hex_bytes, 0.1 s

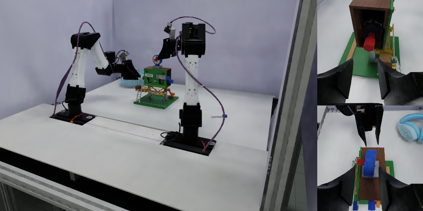R 11 242 1388, -88 25 40, 42 1 91, 40. L -122 372 1465, 96 1 -28, -28 0 -96, 43. Camera 513, 0 36 93, 100 0 0

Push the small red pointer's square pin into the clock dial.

80380180480A8037FA9578008008008008008008B6
